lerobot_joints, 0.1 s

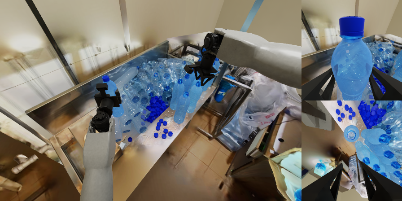R joints -90 -44 91 81 0 -26 88, 681 -213 355, 0 -1 -100, 98 21 0, 51. L joints 0 3 3 -117 6 33 -4, 636 270 325, 99 8 -12, 8 -100 3, 72. Torso joints -80. Base. Head 0 49. Camera 158 61 775, 67 -1 -74, -1 -100 0
{"right_j1.pos": -89.6, "right_j2.pos": -43.6, "right_j3.pos": 91.4, "right_j4.pos": 81.2, "right_j5.pos": 0.4, "right_j6.pos": -25.7, "right_j7.pos": 88.4, "right_grip.pos": 56, "left_j1.pos": -0.4, "left_j2.pos": 3.3, "left_j3.pos": 3.1, "left_j4.pos": -116.5, "left_j5.pos": 5.8, "left_j6.pos": 33.0, "left_j7.pos": -4.3, "left_grip.pos": 80, "t1.pos": -80.5, "forward.pos": 0.0, "left.pos": 0.0, "turn_left.pos": 0.0, "pan.pos": 0.0, "tilt.pos": 48.7}

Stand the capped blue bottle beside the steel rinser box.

{"right_j1.pos": -89.6, "right_j2.pos": -43.6, "right_j3.pos": 91.4, "right_j4.pos": 81.2, "right_j5.pos": 0.4, "right_j6.pos": -25.7, "right_j7.pos": 88.4, "right_grip.pos": 57, "left_j1.pos": 0.5, "left_j2.pos": 3.9, "left_j3.pos": 3.8, "left_j4.pos": -115.5, "left_j5.pos": 6.2, "left_j6.pos": 33.0, "left_j7.pos": -5.5, "left_grip.pos": 35, "t1.pos": -80.5, "forward.pos": -0.1, "left.pos": 0.0, "turn_left.pos": 0.0, "pan.pos": 0.0, "tilt.pos": 48.7}
